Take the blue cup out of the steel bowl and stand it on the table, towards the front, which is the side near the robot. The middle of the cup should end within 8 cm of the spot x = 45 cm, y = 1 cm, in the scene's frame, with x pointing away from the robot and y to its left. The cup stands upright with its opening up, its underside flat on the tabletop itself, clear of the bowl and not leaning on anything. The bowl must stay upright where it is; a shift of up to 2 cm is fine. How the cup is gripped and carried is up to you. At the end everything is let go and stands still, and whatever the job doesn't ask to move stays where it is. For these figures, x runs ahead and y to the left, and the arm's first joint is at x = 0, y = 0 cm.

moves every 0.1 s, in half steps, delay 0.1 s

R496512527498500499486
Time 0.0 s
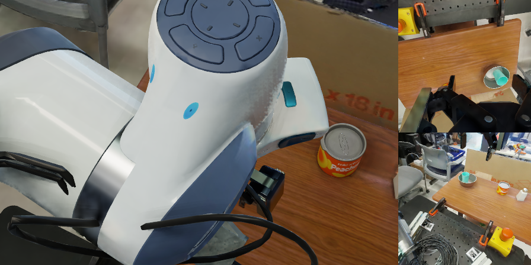C559 R499654330499598520417488554087e444550219

R493524554496498500486
R488544598491496500489
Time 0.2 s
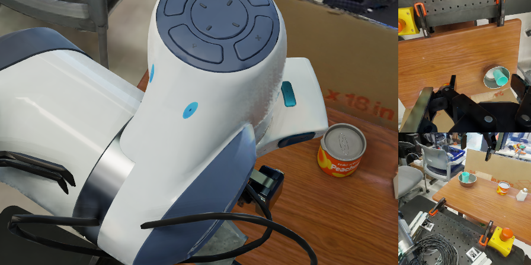C559 R499655332500598520416489553074e445550221

R485558636487496500500
R484574662484496501500
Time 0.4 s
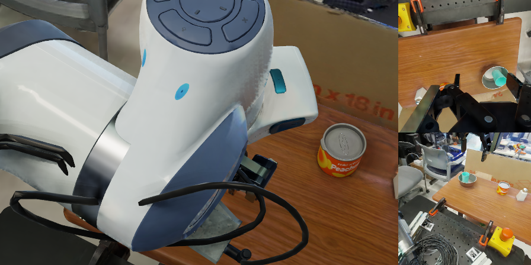C559 R497658338501598518415491552073e448548228

R487586677481496502500
R489596680481496502500
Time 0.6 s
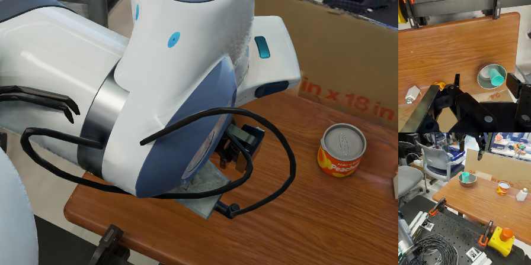C559 R495663349500599515414492551073e454546241

R494602680480496500500
R496610675482496501500
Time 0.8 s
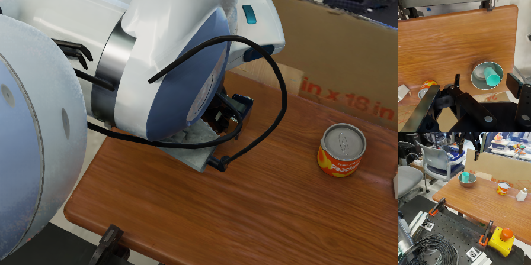C559 R494670361500600510414495550073e459547256

R496614670483496499500
R497618649485498500500
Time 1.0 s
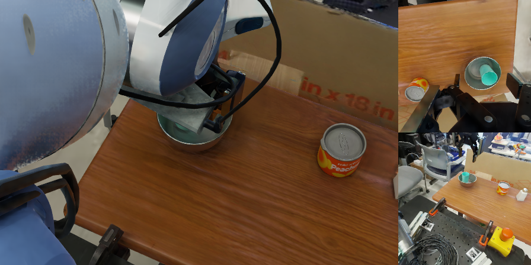C559 R492677372499600506413497549073e464550271

R500618628487498499500
R504602592490500498500
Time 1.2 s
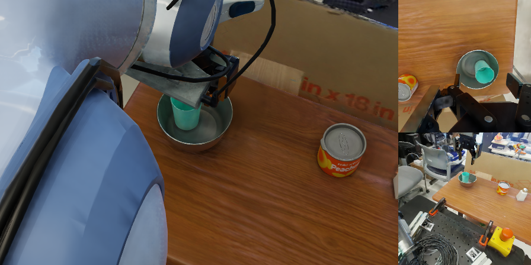C559 R491687381499600502412498548073e468556282

R506584562495500497500
R510548540
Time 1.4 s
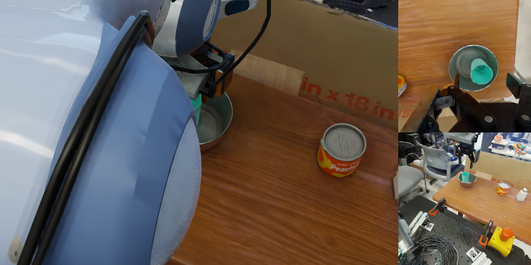C559 R491695386499600500412499548073e470561290

R511520525
R509500518
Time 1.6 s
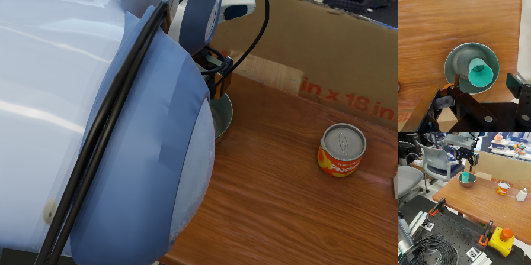C559 R491698387499600499412499548073e471563293

R509492513
R508492510
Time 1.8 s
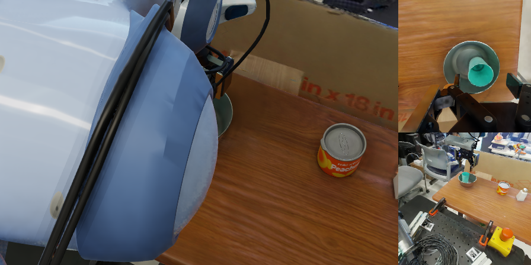C559 R491698388499600500412499548073e472563294

R507494508
R506496505
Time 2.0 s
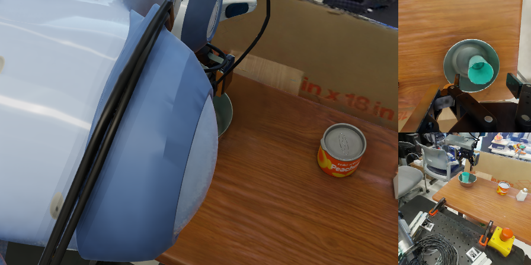C559 R492698389499600500412500548073e472563294

R504498502
hold
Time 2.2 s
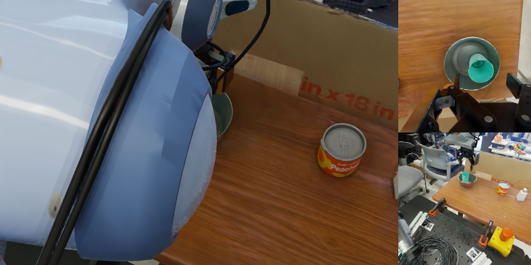C559 R492697389500600500412500548073e471564294

hold
hold
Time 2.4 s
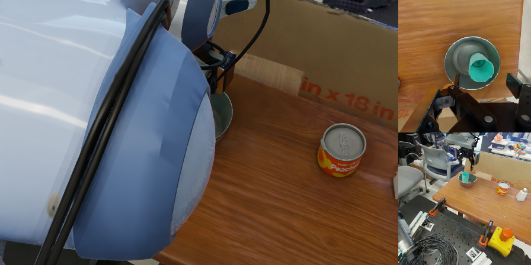C559 R492697389500600500412500548073e471564294

R502524501
R503550503
R502570505
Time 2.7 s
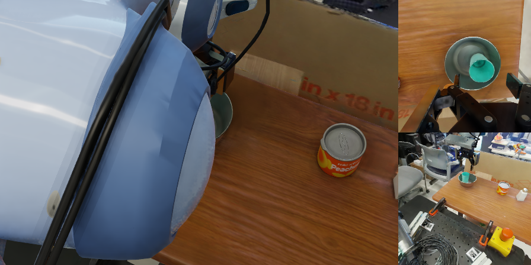C559 R492699388500600500412501548073e472564295

R502582510
R502572510
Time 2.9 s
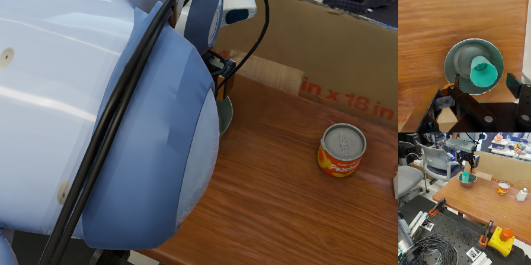C559 R492704388500600499412501548073e472567297

R501556512
R502532510
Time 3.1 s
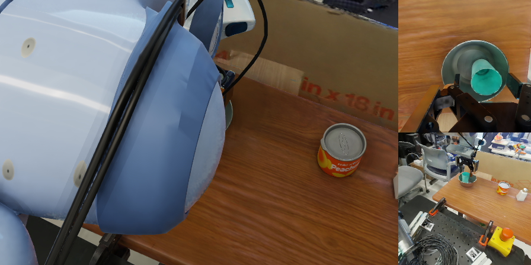C559 R492710388500600499412501548073e473569300

R502512510
R502502510
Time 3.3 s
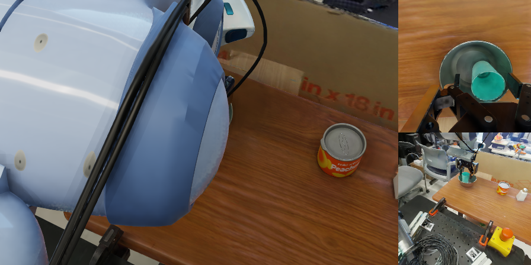C559 R492712389500600499412501548073e473570301

R501498507
R500498504
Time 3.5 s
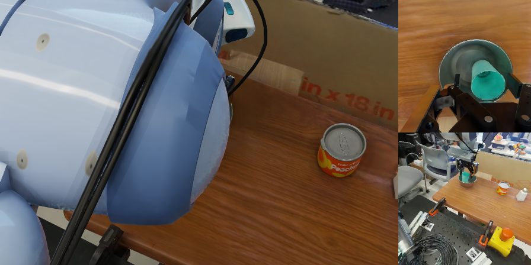C559 R493711389500600499412501548073e474570301

hold
hold
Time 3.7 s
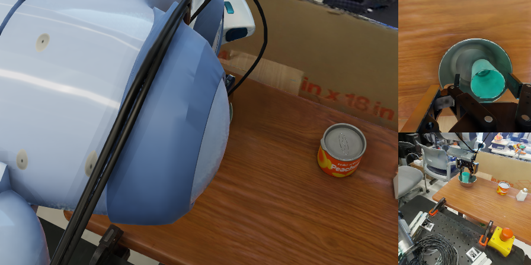C559 R493711389500600499412501548073e473570301

hold
hold
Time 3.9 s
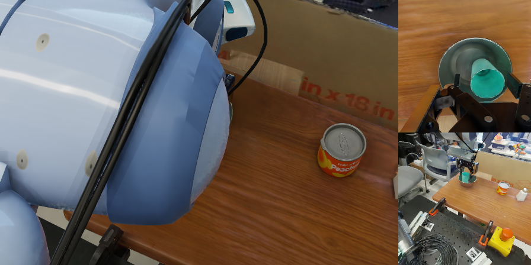C559 R493711390500600500412500548073e473570301

hold
hold
R499502497500500500460
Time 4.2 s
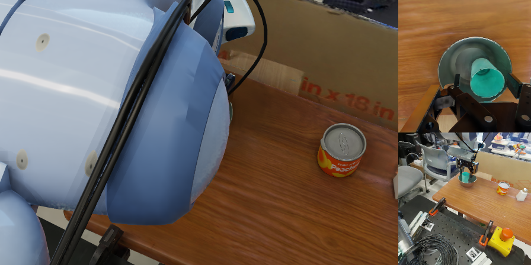C559 R493711390500600500412500548073e473570301

R499502497500500500460
R499500497500500500460
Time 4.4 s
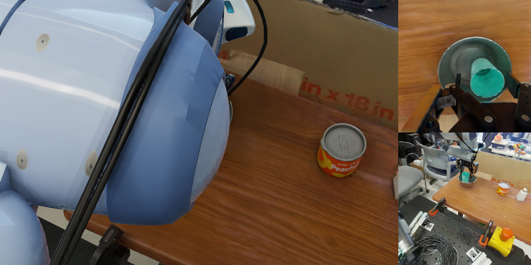C559 R493711390500600500412500548060e474571301

R499500497500500500460
R499500497500500500460
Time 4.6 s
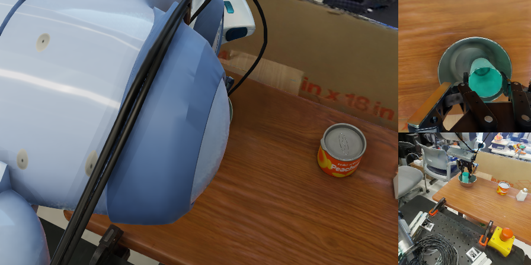C559 R493711390500600500412500548049e474571301

R499500497500500500460
R499482497499500502460
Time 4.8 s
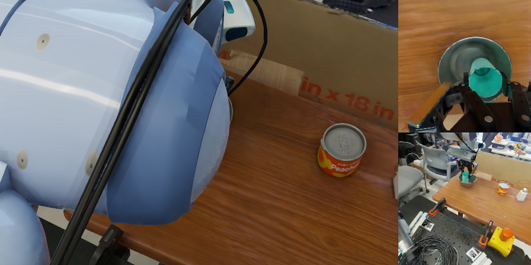C559 R493711390500600500412500548049e474571301

R499464497
R502428492
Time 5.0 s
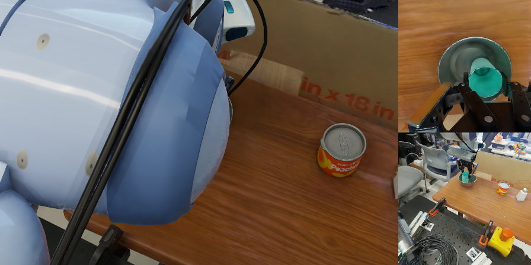C559 R493711390500600500412500548049e473570301

R503394484
R506388468
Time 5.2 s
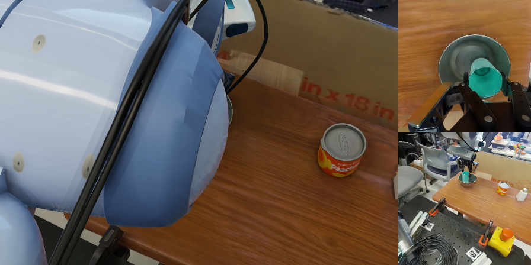C559 R493707391501600501412501548049e473568299

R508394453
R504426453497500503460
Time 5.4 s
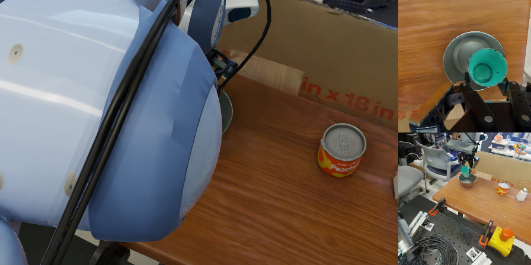C559 R494699390502600501413501549036e472565295

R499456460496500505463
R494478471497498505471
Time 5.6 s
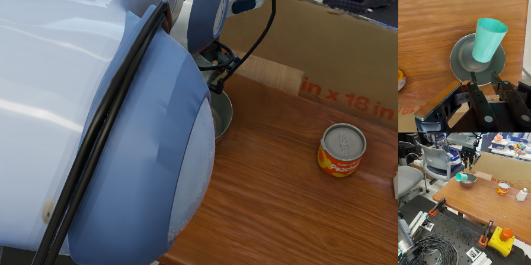C559 R495695388503600501413502549019e471562292

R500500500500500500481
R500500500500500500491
